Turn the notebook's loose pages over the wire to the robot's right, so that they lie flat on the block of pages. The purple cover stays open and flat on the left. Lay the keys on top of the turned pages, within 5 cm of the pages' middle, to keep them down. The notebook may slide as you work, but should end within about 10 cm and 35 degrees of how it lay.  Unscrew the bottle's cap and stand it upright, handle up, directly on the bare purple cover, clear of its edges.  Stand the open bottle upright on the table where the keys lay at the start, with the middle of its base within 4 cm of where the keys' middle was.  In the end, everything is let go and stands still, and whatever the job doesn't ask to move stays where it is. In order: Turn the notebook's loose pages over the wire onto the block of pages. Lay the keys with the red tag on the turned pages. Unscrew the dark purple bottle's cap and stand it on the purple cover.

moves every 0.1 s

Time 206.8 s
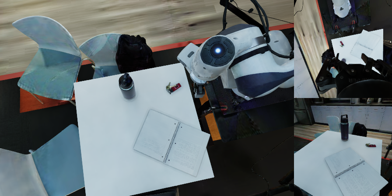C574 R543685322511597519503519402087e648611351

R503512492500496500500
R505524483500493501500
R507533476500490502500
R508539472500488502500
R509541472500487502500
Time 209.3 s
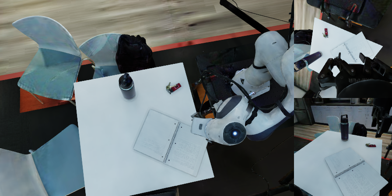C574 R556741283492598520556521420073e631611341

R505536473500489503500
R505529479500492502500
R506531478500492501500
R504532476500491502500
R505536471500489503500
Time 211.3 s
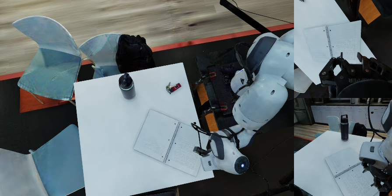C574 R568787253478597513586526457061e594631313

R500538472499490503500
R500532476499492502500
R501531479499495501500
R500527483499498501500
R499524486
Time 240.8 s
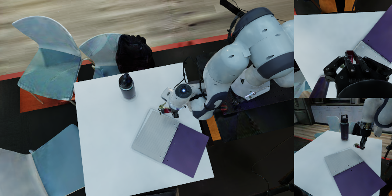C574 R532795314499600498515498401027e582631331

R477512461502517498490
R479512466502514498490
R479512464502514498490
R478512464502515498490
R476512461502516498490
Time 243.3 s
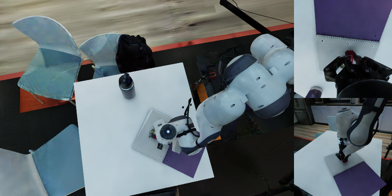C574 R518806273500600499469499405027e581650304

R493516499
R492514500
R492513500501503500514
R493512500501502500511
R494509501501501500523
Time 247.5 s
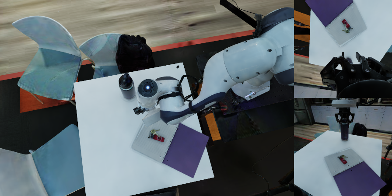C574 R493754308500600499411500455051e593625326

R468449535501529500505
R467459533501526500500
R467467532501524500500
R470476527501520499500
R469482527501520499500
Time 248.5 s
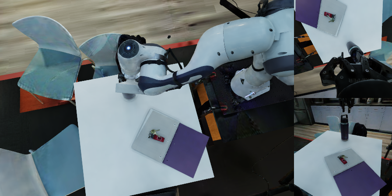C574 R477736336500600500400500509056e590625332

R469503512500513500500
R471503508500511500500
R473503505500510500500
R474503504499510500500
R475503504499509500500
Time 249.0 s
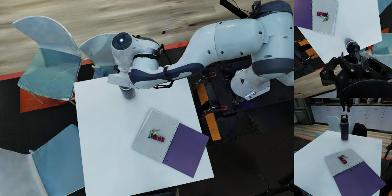C574 R472736343500600501402500522056e585629332

R477503502499507500500
R478503500500506500500
R479502498500506500500
R480502498499505501500
R480502498499505501500
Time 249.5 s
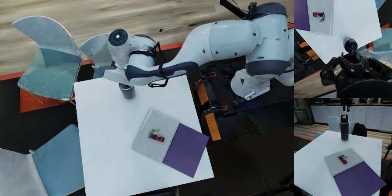C574 R469736347500600501404500529056e582631332

R481502497499504501500
R483502495499503500500
R485502492
R485502490
R486502489
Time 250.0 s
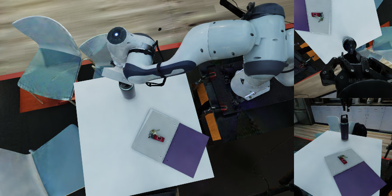C574 R468736348501600501405501531056e581632332

R486502489
R487502492
R490501495
R493499497
R497498499
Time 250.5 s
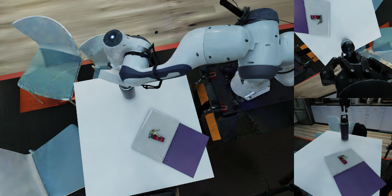C574 R465738346501600500405501532055e578635331

R500497499
R502497499
R503498499
R503499499
R503499499
R503499500
R503499500
R503500500
R503500500
R503500500
R502508498500494500500
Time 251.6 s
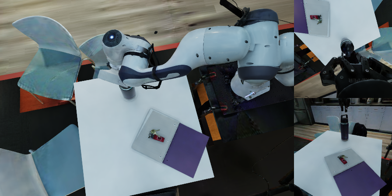C574 R464737346501600500405500532055e578635330

R501516497500489500500
R500516497500489501500
R497519499500491501494
R494519501500494502494
R492520503500496503500
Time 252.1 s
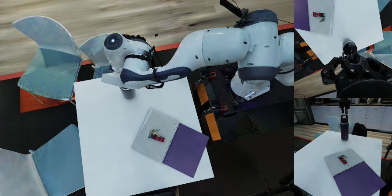C574 R467741344503600500403503525049e578636330

R491518503500497503500
R490517503500497503500
R490516503500497503500
R490517503500497503500
R490516503500497503500
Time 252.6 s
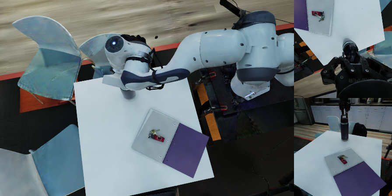C574 R467745344503600500403503524049e577636330

R490513504500497503493
R489511503500497503493
R489509503500497503492
R490509503500497503500
R491509503500497503494
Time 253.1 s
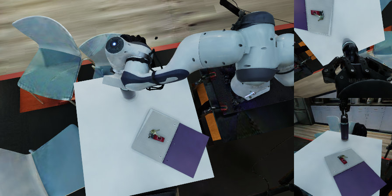C574 R466746345502600500403502524039e577637330

R491508502500498503500
R493508502500498502493
R495506502
R496502501500499501465
R497499500500500500469
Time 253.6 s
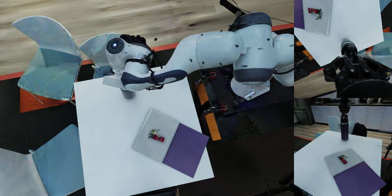C574 R465749345500600500402500522027e575638330

R498497499500500500470
R499498499500500500477
R499498499500500500477
R499498499500500500477
R499498499
R499498499
R499498499
R499498499
R499498500
R499498500
R499498500
R500498500
R500498500
R500498501
R500498501
R501487501
R502476501
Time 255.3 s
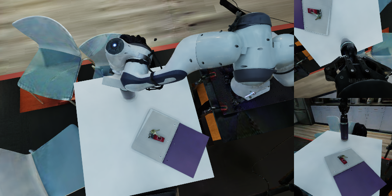C574 R464748345500600500402499521023e576638330

R515470503
R530466506
R542467508
R556476508
R565485507
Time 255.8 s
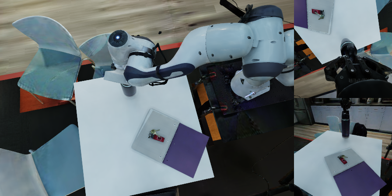C574 R469739347499600500402499521023e582632332

R570493506
R557496503
R556498503
R556497503
R560497504
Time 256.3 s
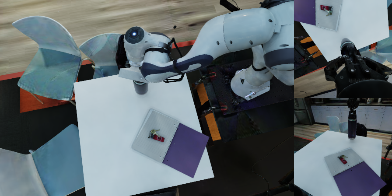C574 R486738351502600501402502522023e593622337

R551497502
R553497501
R555497501498500503490
R559497501499500503490
R550497499498499503490
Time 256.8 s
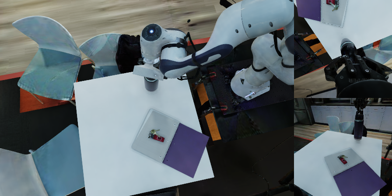C574 R499738355502600502403502523023e603616344

R551497497498499503490
R552497496497499503490
R556498497498499503490
R547498495497499504490
R548498495497499504490
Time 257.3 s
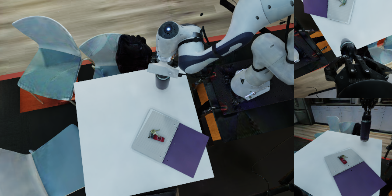C574 R517738358504600503403503523023e617612356

R549498496497499504490
R549498497497499504490
R542498495497498504490
R537503493497498505490
R531506491498498505490
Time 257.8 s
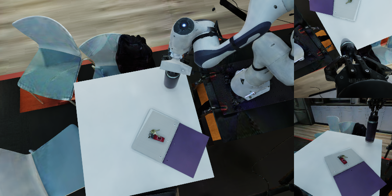C574 R530739360503600501403503523023e629611364

R526509491499499504490
R522510491499499504490
R517508491499498504490
R512508492499498504490
R509508492499498504490
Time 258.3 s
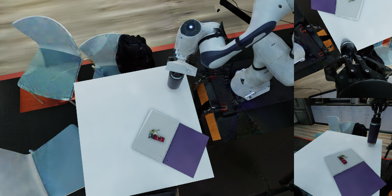C574 R535742361503600501403503523023e633612366

R507509492499498504490
R506510492500498504490
R506511493500498503490
R506510494500498503490
R505508495
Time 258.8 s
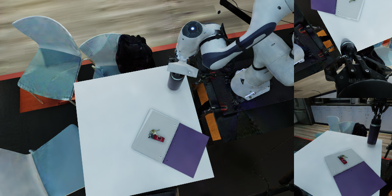C574 R536744360502600500403502523023e633612366

R504507495
R503505495
R503505495
R503504496
R503502496
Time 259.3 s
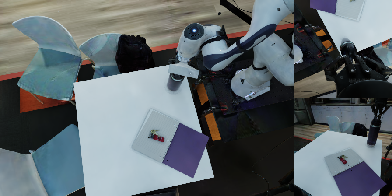C574 R537746359500600501402500522023e633611366

R502500497
R501498498
R500497498
R500497498
R500498499
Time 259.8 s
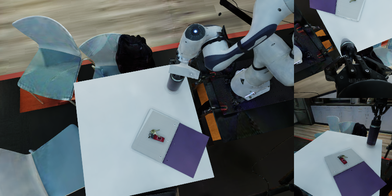C574 R537746359500600500402499522023e633612367

hold
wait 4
R500503500
R500506500
R500506500
R499507499
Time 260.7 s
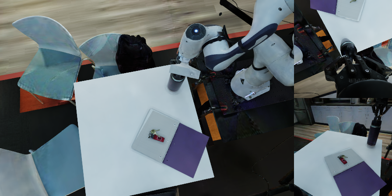C574 R538746359500600500402500522023e634612367

R498508499
R497508500
R497508500
R496508501501500500514
R496507501
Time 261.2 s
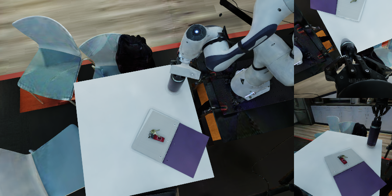C574 R538747358499600499402499522027e634612367

R496506501
R498506501501500499496
R499507502501500498490
R499507502501500498492
R499506502
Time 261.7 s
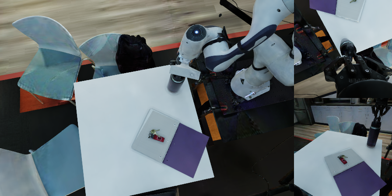C574 R537748358499600500402499522027e633612367

R498505502
R498503501
R498501500
hold
hold
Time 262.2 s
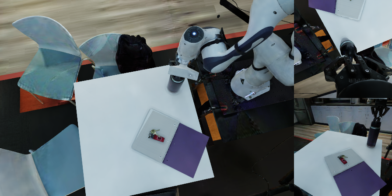C574 R537749359500600501403500522027e630611365

hold
hold
hold
R501499499499486501500
R501499499499472500500
